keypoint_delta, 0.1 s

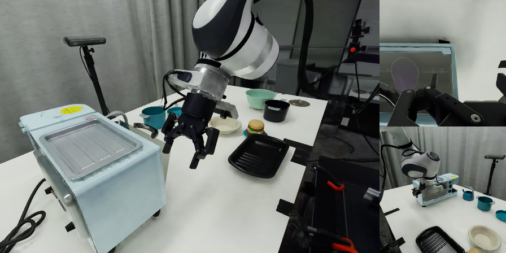R -36 286 368, -38 83 -41, 74 1 -67, 88. Camera 431, -1 46 89, 100 3 0

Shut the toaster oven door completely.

R480487486511510511510508510
